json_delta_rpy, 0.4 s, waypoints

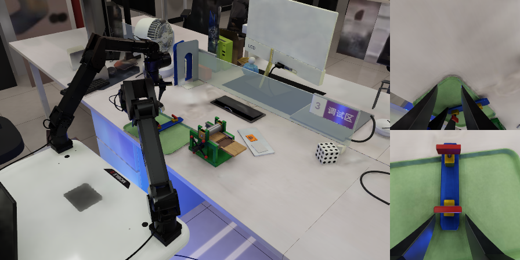R 314 118 17, 54 -8 -84, -14 -99 0, 51. L 442 252 62, -1 -1 -100, 75 -66 0, 40. Camera -377 -765 754, 61 57 -55, 68 -73 0

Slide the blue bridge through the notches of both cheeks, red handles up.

{"right": {"position": {"x": -1.5, "y": 1.1, "z": -2.7}, "rotation": {"roll": -0.1, "pitch": 1.0, "yaw": 0.6}, "grip": 0.00}, "left": {"position": {"x": -0.2, "y": 0.4, "z": -0.1}, "grip": 0.47}}
